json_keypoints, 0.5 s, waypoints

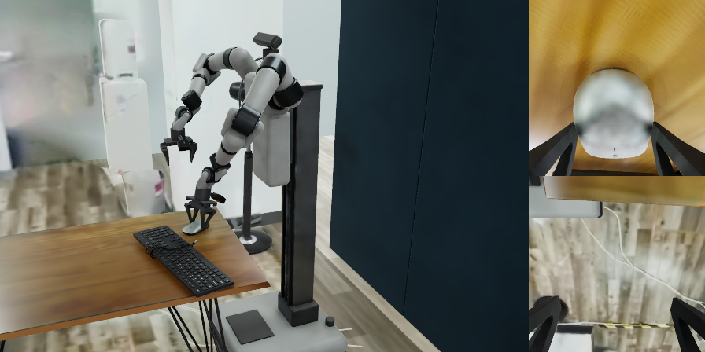R 343 -179 185, -1 0 -100, 100 0 -1, 89. L 347 71 25, 23 11 -97, -46 89 -1, 58. Base. Camera 774 1717 822, -36 -87 -34, -92 39 0
{"right": {"points": [344.1, -179.2, 305.0, 288.8, -178.7, 185.4, 397.9, -179.1, 184.7]}, "left": {"points": [318.7, 58.1, 141.3, 329.0, 106.0, 24.9, 364.9, 36.5, 25.8]}, "base": [0.0, 0.0, 0.000]}

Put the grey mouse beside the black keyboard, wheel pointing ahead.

{"left": {"points": [326.8, 52.9, 190.1, 341.3, 96.4, 73.9, 372.9, 34.4, 75.5]}}
